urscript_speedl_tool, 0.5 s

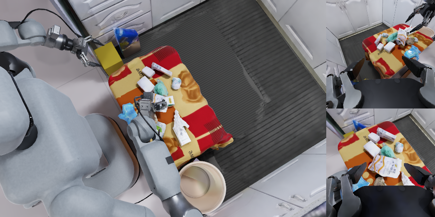R -49 1028 263, 12 82 55, 99 -10 -5, 100. L -284 971 460, 78 62 -5, -6 0 -100, 100. Camera 1700, 0 98 21, 100 0 0

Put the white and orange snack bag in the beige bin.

speedl(in_tool([0.004, -0.017, -0.003, 0.20, -0.11, -0.71]), a=5) # right
rq_move(0) # right
speedl(in_tool([0.000, 0.000, 0.000, 0.00, 0.00, 0.00]), a=5) # left
rq_move(0) # left
